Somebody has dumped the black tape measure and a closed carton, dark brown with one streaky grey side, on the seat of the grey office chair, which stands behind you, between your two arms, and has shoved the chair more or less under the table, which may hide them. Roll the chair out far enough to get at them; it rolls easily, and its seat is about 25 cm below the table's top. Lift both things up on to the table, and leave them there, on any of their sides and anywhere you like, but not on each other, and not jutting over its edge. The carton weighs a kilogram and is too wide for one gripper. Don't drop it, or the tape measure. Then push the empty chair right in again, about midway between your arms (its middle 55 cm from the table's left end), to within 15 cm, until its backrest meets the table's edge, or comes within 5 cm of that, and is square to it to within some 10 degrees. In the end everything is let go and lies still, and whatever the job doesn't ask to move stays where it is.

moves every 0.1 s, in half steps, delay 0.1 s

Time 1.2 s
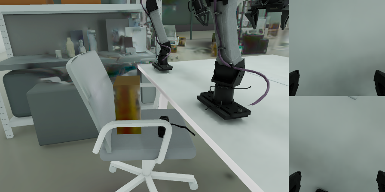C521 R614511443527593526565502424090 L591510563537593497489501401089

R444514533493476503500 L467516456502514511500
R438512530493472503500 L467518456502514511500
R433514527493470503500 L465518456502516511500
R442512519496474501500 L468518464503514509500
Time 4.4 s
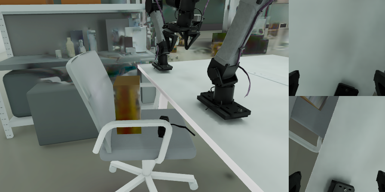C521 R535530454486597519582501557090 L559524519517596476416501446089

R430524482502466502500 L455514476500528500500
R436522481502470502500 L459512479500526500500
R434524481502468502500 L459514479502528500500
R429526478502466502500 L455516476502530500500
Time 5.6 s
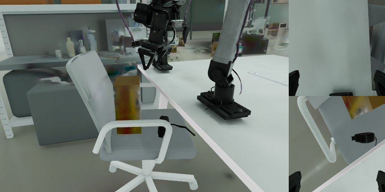C521 R506545444479597509543501590090 L537529505505595470401502488089

R441568478495466507494 L434528471500530502500
R443572478495468507500 L430530472500530502500
R454550484497476508500 L450524481500520502500
R456552484497476508500 L451522479500520502500
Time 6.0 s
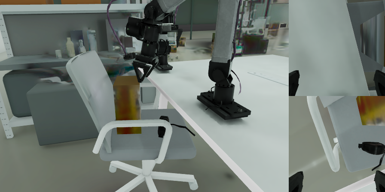C521 R498557441478598502529504596085 L526533501500595470400502505089

R458560485497478508500 L447524479500520502500
R457578480493476507500 L433528476502526502500
R468562482493480505500 L450526483502518502500
R466558484495480507492 L450524483502518502500
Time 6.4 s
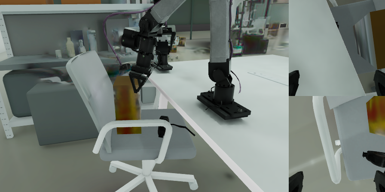C521 R493569439478598497519508598085 L516536496496595469402502519089

R462554485494480509492 L450522483500518502500
R463562481495478507500 L444524484502520500500
R471560479493480505500 L450522485502518500500
R478538484495484505500 L467516490500512502500
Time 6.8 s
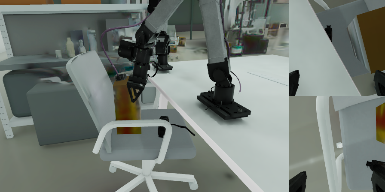C521 R489576438477597494512509599077 L510539494493595470404502527089

R480528486495488505500 L473510489500510502500
R482526487495488503500 L475508492500508502500
R486530485495488503500 L475510494502510500500
R486526485496490501500 L477508494502510500500
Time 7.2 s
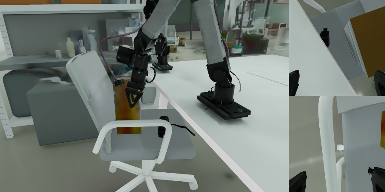C521 R487582437476597491507511599077 L505541492492595470405502532089

R486522487495490503500 L479506494500508502500
R488520488496492501500 L479504492500508502500
R488520488496492501500 L479502492500508502500
R488518488496492501500 L479504494500508502500
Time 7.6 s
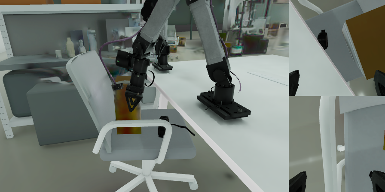C521 R486585437476597490505511599077 L503542491491595470406502534089

R488512488495492503500 L483502495500508502500
R490508490495494503500 L487498496500506502500
R491504492495494503500 L490498498
R493504493496494501500 L492498501
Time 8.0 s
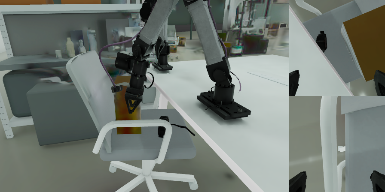C521 R485586436475596489503512599077 L502543491490595469407502535089

R495504491 L492498501
R495504493 L492498501
R495502493 L492498499
R494498497 L494498499
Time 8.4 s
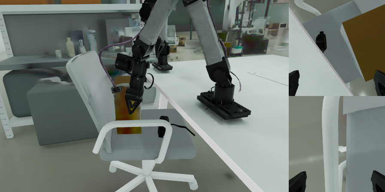C521 R485587436475596488502513599077 L502542491490595469407502536089

R496498497
hold
L501502504
L501502504
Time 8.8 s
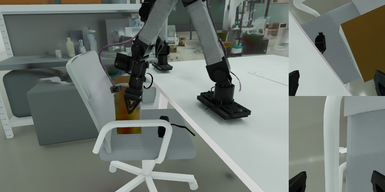C521 R485587435475596487501514599077 L501542491489595470407501537089

L501502504
L501502504
L502502502
hold
R495520495
R490538490
R480558484
R472562487503504505500
R465560492505506507500
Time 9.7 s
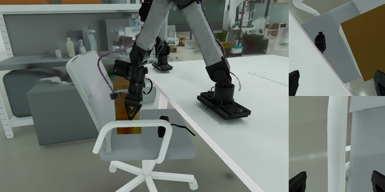C521 R485594432479596485499515599077 L501542491489595470407501537089

R462558496505508509500
R465550502505508509500
R466544508507506509500
R472522511507506509460
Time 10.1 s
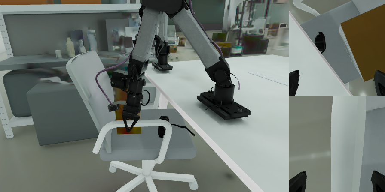C521 R482604429479596484500516599077 L501542491489595470407501537089

R475508514507506507460
R482498513507506507460
R486498512505504505462
R490498509504504503472
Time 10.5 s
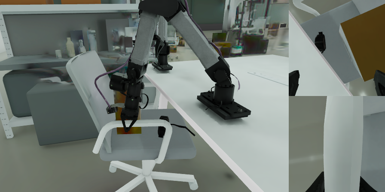C521 R480606430477596486500515599025 L501542491489595470407501537089

R491498505501502504481
R491498505501502504483
R491498505501502504484
R491498505501502504484
R479498492501504504490 L498504487
R467498482501506504490 L496506473500502500500
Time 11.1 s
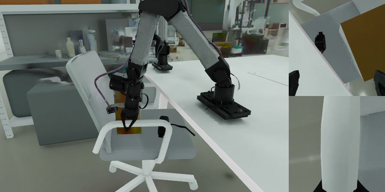C521 R480606430477596486501514599017 L501542491489595470407501537089

R447498467501508504490 L492510452500506500500
R429498451501510504490 L485506435496508501500
R415498437499510506490 L483506420493508503500
R413498426497508506490 L484508416491508503500
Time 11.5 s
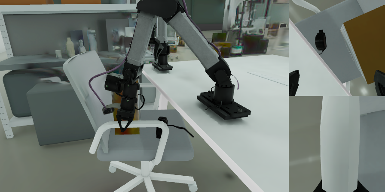C521 R475606429478597491505511599017 L500546486490596474408501540089

R414500419495506505490 L484516414491506503500
R417500415493504505490 L484522414491504503500
R421500414493502505490 L484530414491504505500
R425500414493500505490 L484534412491502505500
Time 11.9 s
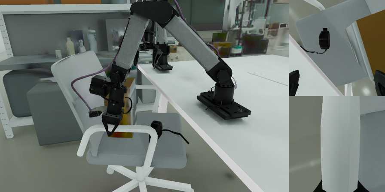C521 R463606421477597494513509599017 L497551474489596474409501542089

R429500417493498505490 L486538414491500505500
R431502417493498505490 L486540416491500503500
R433502420493498505490 L485542420491500503500
R438502425493496505490 L488540427491500503500
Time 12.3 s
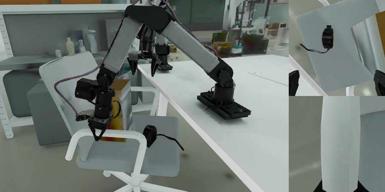C521 R453606413476597495518509598017 L495559464489596475410501543089

R452502435493494505490 L492528442491500505500
R461504441493494505490 L495524448491500505500
R469504446493492505490 L494518452491500503500
R470504450495494505490 L494518452491500503500
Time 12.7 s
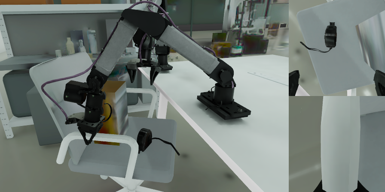C521 R446606408476597496520509597017 L494566457489596474410501543089

R472504453495494505490 L495516461493500503500
R475504455495492505490 L497512469
R475504455495492505490 L497508471
R477504456495492505490 L497506471495500503500
